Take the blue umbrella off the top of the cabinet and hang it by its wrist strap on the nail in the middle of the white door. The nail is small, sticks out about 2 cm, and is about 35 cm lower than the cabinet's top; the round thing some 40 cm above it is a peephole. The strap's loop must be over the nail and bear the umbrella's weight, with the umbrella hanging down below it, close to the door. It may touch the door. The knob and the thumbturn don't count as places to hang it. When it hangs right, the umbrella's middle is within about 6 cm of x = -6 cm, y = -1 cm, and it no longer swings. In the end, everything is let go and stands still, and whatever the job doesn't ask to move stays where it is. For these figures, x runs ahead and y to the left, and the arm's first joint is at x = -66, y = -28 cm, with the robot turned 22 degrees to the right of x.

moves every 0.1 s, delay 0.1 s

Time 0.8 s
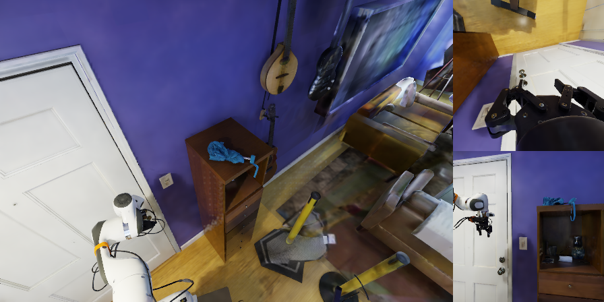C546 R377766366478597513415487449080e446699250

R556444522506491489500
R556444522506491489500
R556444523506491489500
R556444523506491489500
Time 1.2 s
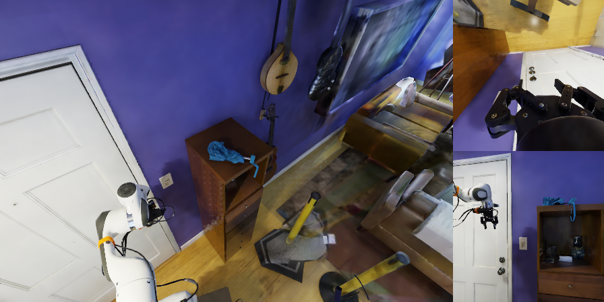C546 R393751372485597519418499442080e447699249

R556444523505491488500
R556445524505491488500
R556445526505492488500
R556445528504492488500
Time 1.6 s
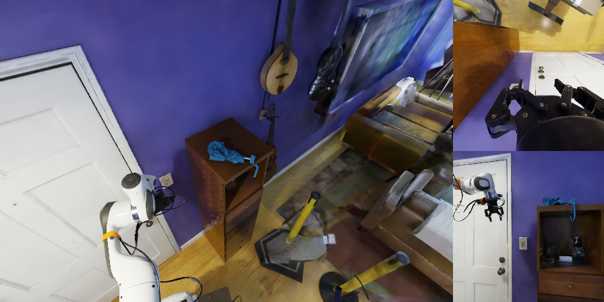C546 R410735378493596525424511436080e447699249

R556445528504492488500
R556445529504491488500
R555445529504491488500
R556444528504492488500
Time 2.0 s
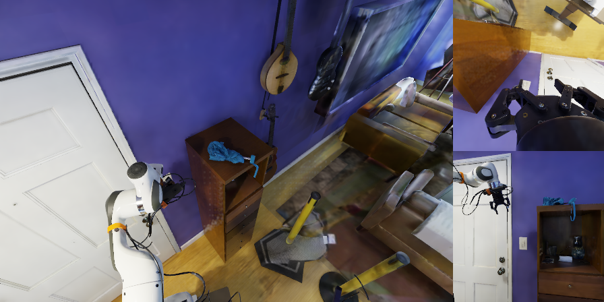C546 R426720385500595531431523431080e447698254

R556444528504492488500
R556444528505492488500
R556444528505492488500
R553453527504493489500
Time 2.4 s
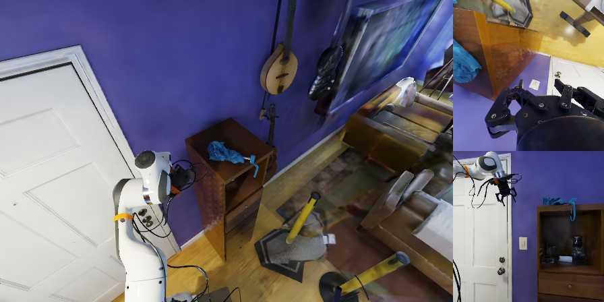C546 R442705392506592538439534428080e446697260

R550461526503494490500
R547468525502495490500
R534477519501497492500
R534483520501497492500
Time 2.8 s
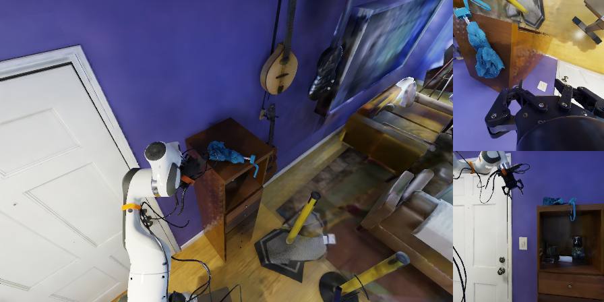C546 R455695398511590543447542427080e445696266

R537488521501497492500
R545489524502496492500
R537490521502497494500
R538491523503497494500
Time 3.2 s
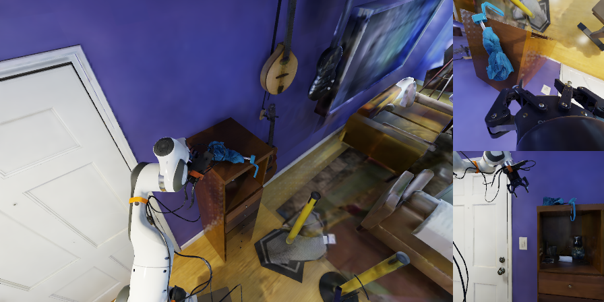C546 R465694402514589544451545425080e445696271

R538492525504496494500
R542493527504495494500
R532494522503496496500
R533494523503496496500
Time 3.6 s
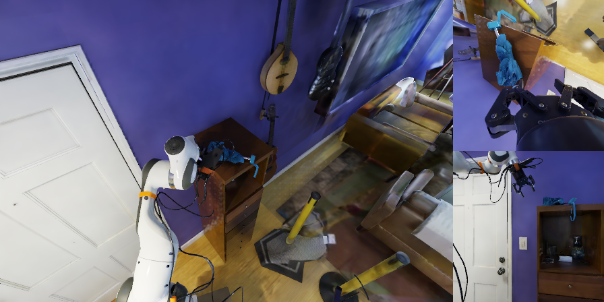C546 R476694407518587547456549425080e445696275

R535493525504496496500
R541493528504496495500
R533493523503497496500
R535493524503497496500
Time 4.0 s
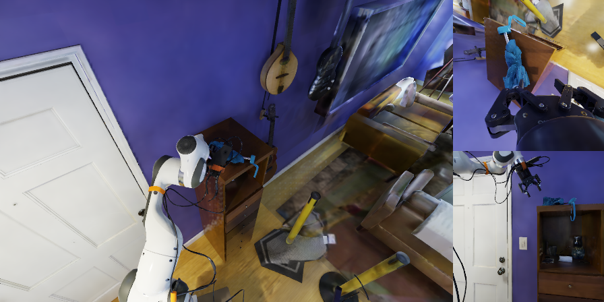C546 R486694413519585549460553425080e445696279

R534492525504496495500
R536492525504496495500
R532492522503497495500
R528492520503497496500
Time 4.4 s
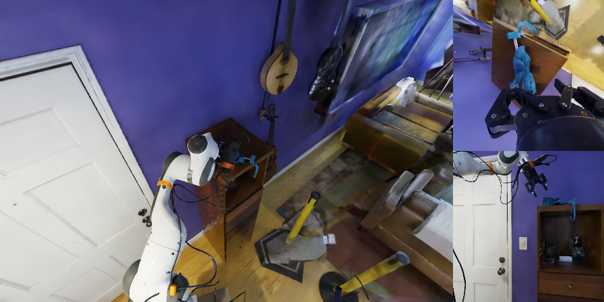C546 R495695417520583552464555425080e445697285

R524492519503497496500
R521491517503498496500
R519492515503498496500
R516492513502499497500
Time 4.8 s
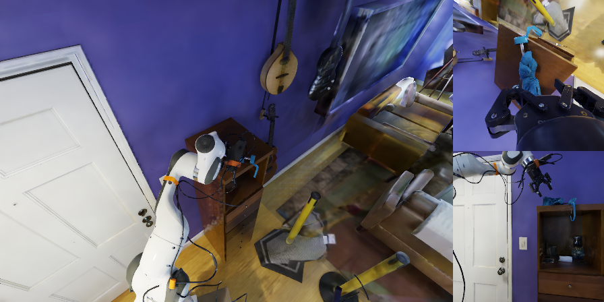C546 R502695421521582553467557425080e445698289

R514492512502499497500
R513492511502499498500
R513492511502498498500
R513492511502498497500
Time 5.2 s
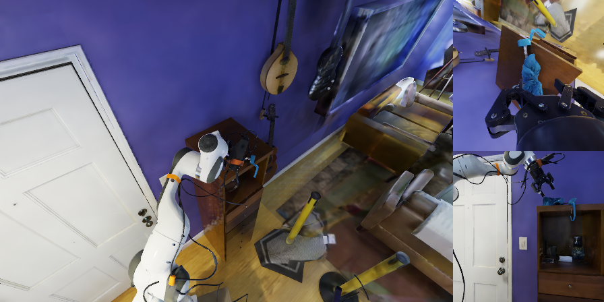C546 R505695423521581554468558425080e445698292

R512492509502499497500
R509492508502499498500
R506492507
R505492506
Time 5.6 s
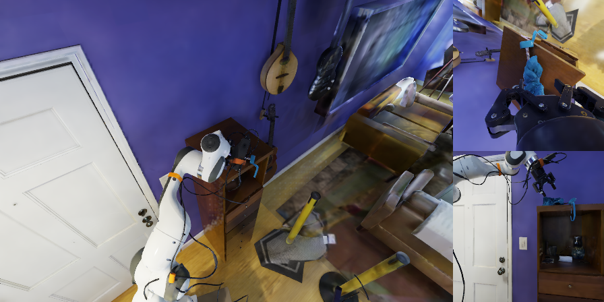C546 R507695424522581555469559425080e445699294

R505492506
R504492506
R504494505
R503496504
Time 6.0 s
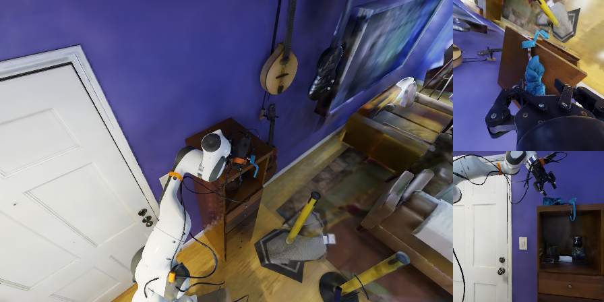C546 R507694425522580556470560426080e445699295

R502498502
hold
hold
hold
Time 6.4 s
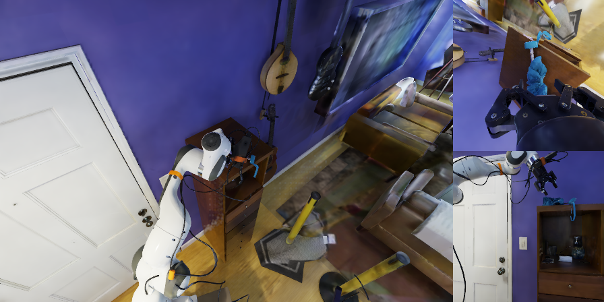C546 R508693426522580556470560426080e445700296

R499501498
R499501498
R499501498
R499501498
R498501498
R498501498
R498501498
R498501498
R498501498
R498501498
R498501498
R498501498
R498501498
R498501499
R499501499
R499502500
R499501500
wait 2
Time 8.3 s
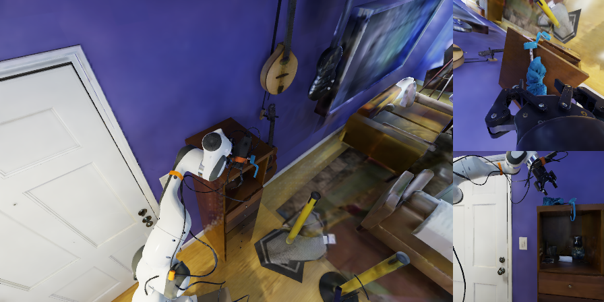C546 R508693425522580556470560426080e445699296

hold
R497502503
R495504506
R491509513499501500500
R488513519498502501500
